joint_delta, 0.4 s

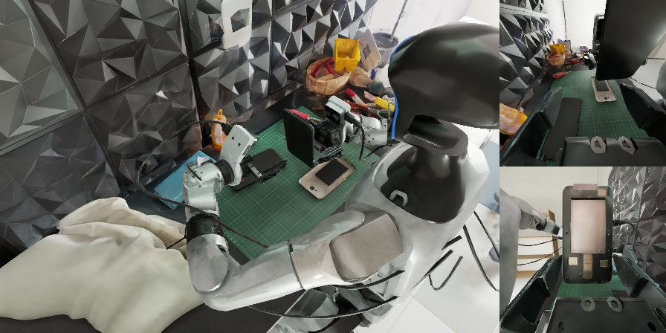R joints -19 -47 37 -6 60 -22 57, 213 -20 162, 3 97 26, 100 -3 -2, 74. L joints -50 60 -51 5 -61 -5 -64, 265 23 143, -9 -98 -16, -100 10 -1, 81. Camera -38 367 663, 45 -43 -78, -69 -73 0

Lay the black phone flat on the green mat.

R489449517449440555438487 L428471461547564560495501
